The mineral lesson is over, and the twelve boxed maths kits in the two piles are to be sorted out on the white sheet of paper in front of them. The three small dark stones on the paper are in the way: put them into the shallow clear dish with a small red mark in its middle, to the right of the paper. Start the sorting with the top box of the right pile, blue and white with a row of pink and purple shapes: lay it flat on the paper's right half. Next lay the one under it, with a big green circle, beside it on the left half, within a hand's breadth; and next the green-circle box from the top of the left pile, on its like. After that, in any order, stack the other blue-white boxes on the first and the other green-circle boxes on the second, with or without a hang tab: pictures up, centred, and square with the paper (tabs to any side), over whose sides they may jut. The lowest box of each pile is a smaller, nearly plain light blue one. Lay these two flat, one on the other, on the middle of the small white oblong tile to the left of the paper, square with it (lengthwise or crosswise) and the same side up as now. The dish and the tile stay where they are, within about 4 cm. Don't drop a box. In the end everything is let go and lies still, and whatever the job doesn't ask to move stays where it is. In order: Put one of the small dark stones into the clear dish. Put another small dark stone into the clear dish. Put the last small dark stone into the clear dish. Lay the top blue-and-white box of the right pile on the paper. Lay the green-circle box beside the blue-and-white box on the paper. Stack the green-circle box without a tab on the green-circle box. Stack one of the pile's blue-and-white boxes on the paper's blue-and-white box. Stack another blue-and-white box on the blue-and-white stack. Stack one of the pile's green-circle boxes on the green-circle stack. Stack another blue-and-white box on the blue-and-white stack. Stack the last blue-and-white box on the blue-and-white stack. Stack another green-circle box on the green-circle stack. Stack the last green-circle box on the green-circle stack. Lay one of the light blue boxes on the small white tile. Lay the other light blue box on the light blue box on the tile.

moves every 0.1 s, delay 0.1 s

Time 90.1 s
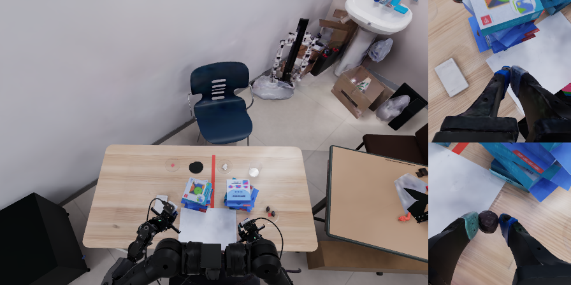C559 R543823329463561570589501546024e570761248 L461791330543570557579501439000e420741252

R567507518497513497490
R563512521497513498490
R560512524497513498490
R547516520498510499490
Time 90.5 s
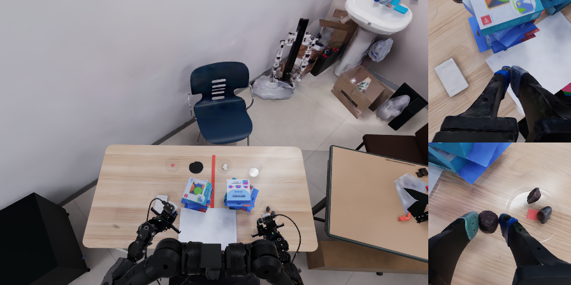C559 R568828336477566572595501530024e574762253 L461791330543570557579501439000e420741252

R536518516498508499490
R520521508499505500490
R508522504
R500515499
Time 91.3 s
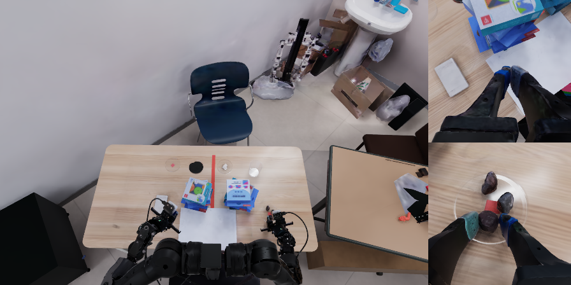C559 R579837340483566573598501522024e573766263 L461791330543570557579501439000e420741252

hold
R499500500499500500514
R500500500499500500514
R500500500500500500511
hold
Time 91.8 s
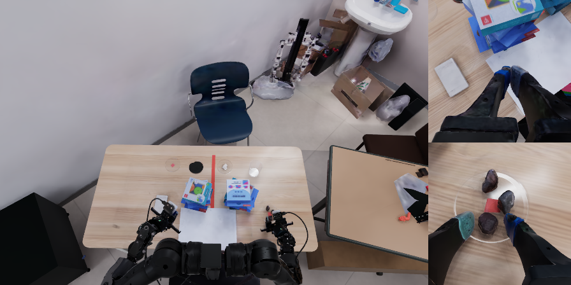C559 R578837339483567572597501522036e573766262 L461791330543570557579501439000e420741252

hold
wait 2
R500491500
R500482500
R499476505499497500500 L509501506499501501500
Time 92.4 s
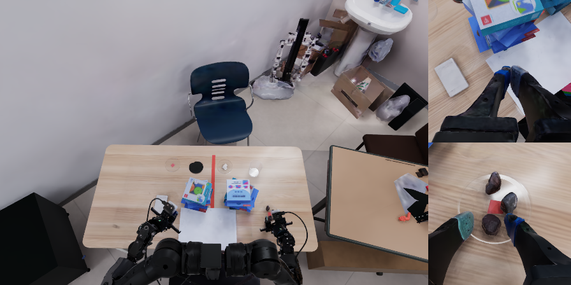C559 R577835340482567572597502523036e574765262 L461791330543570557579501439000e420742252

R497476509498494500500 L518502511498502501500
R495473513498492501500 L526501516498504501500
R494472513497491501500 L528500518499504502500
R494469515497491500500 L531499522500504502500
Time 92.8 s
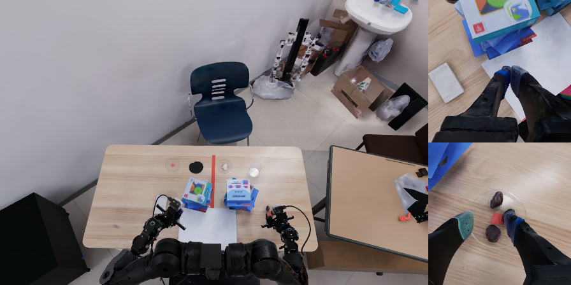C559 R576825343475570566595504532036e579761261 L469793334543574552577500437000e419747263

R492467516497490500500 L533499524500504502500
R489459522497488500500e521482519 L542499530499505502500
R487454525496486500500e523479527 L548500535498505502500
R479456528495484498500 L556499539498506502500
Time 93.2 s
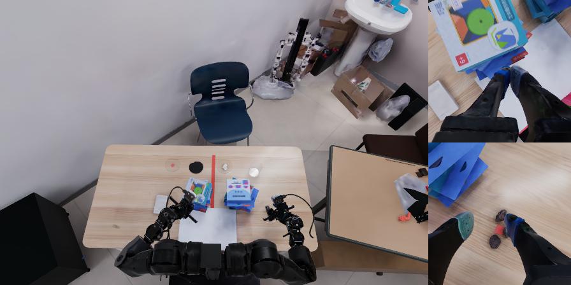C559 R573813349466574558590507543036e584757266 L481795341542578547574501433000e426759276

R472462528495484498500 L558500540497506503500
R465469527496485499500 L557500538497506503500
R465475527496486499500 L553501536498506503500
R469483520497489499500e494499534 L540502527498505503500
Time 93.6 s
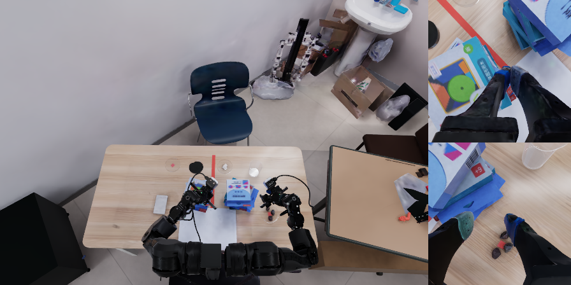C559 R559799361456580541577510563036e586754281 L505796357541582540568501427000e445767298

R478489516498493499500e496496526 L529502519498504502500
R491496507498497499500 L514501510
R497498504 L505500504
hold
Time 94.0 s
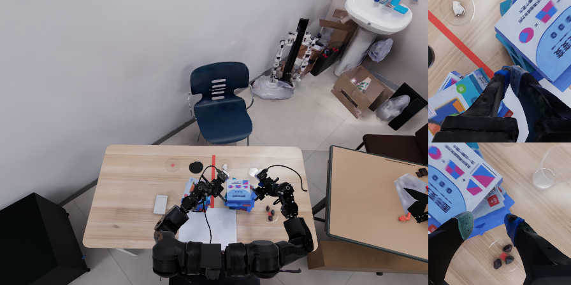C559 R554796365454581537573511567036e585754289 L513796362541583537566501425000e454766306

hold
hold
R501508499500501500464 L501508499
R501516498500501500464 L500516498
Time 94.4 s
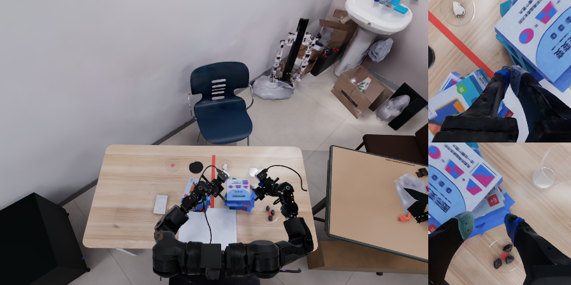C559 R554796365454580537573511567023e585755289 L513797362541583537566502425000e454767306

R499518497500501500477 L501518497
R496515497 L503516497
R494514498e500499502 L506514499
R493516499e500498503 L508516498
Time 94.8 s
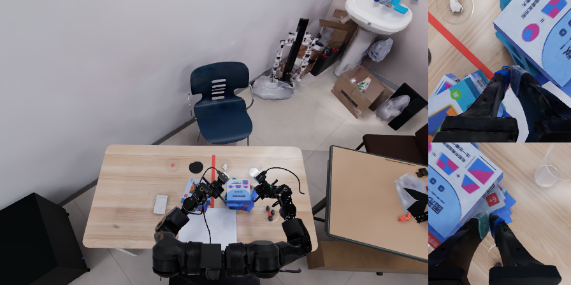C559 R552802364453580538574512566000e584756289 L514802362541583538566502425000e455768305

R492511498 L511512498
R489503501 L514507497
R483498501 L518501499
R479497500 L519498500e509495510
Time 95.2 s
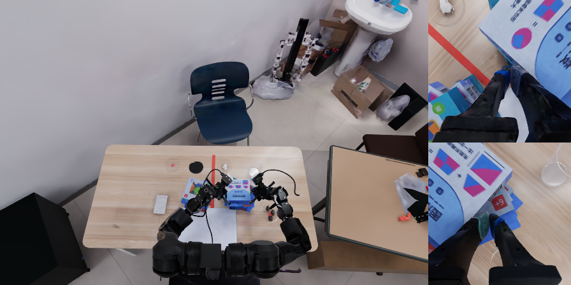C559 R550806364457582538576510564000e583756289 L518806362540584537566502425000e458768306

R481486498 L516487498e503493511
R482475495501496504500 L513475495500503498500
R480474485502495506500 L511474483501504496500
R478479476502496506500 L510479474502503495500
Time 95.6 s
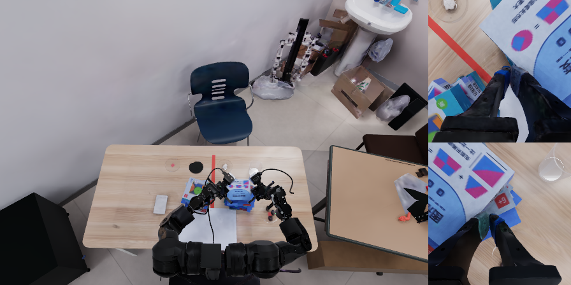C559 R550802363461584538577508563000e584755288 L518803361535586537567504426000e458766307

R474486456501496506500 L506486455501503495500
R472487443501496506500e523474466 L504487443500504495500
R471490440500495506500e522467468 L504490439500505495500
R471492443500495506500 L504492443500504495500e478503478
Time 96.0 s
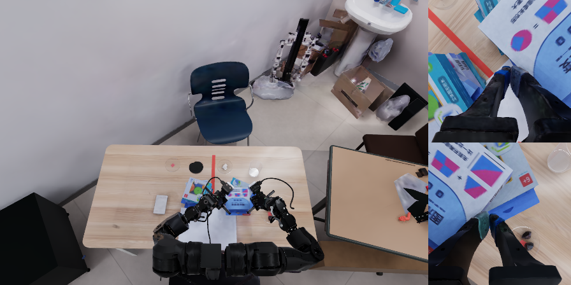C559 R547797346462584540578506562000e592745277 L514798343535586538567505426000e450769300

R471497447500495507500 L503498447500504495500e478501479
R470501449500494507500 L502501452501505495500
R469517455499495507500 L501517459500504495500
R468530460499495507500 L501531465500503494500
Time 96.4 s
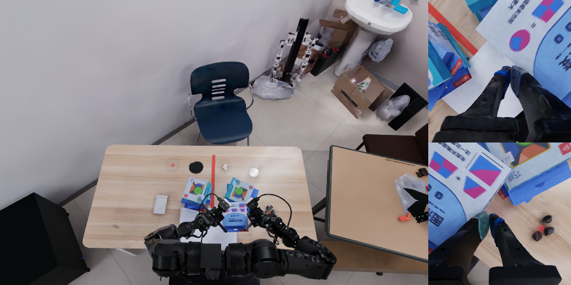C559 R543800332463583541578504562000e595737271 L511801328535586537566505425000e443769292

R467547469498496509500 L499549475500503495500
R467557478497497509500 L498558483500503495500
R468558487497497509500 L499559491500503496500
R470554494499497508500 L501557494499502496500
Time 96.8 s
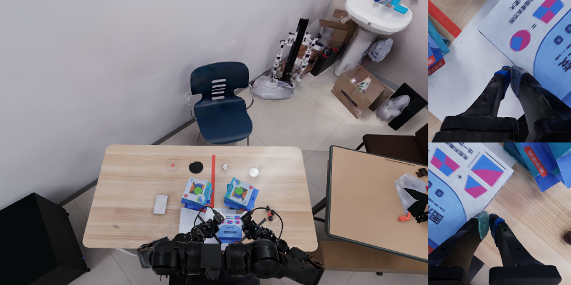C559 R538821323462584539578505563000e589750266 L505822321537585537565505424000e437769282

R476539498500497507500 L507542496499502495500
R480527497500498506500 L510529495499502495500
R484510500501498506500e488511498 L514511496499502495500
R484500499501498506500 L514501494499502495500
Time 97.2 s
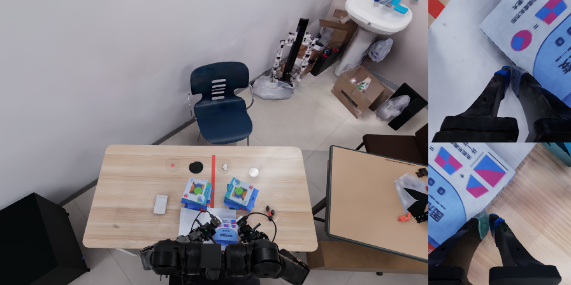C559 R534839322461584538577507563000e581761266 L502839321536586537565505424000e440770280

R485494500501498506500 L515495495500502495500
R485494498501498506500 L515495495500502495500
R484494498501498506500 L515495496500502495500
R484494498501498506500 L515494496500502495500
